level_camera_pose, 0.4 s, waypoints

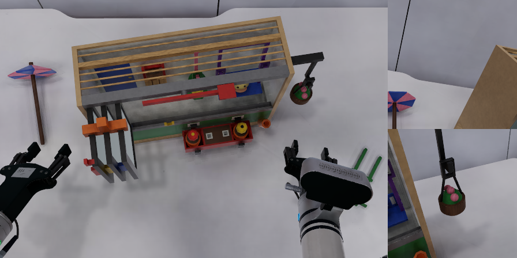R 208 775 196, 14 62 77, 97 8 -24, 50. L -236 678 171, 30 50 81, 93 -33 -14, 53. Camera 868, 0 96 30, 100 0 0
R552694299514562577597508476050 L441669293530550581593467486053

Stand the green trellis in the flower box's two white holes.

R576710282543557570585500447053 L441669293530550581593467486054
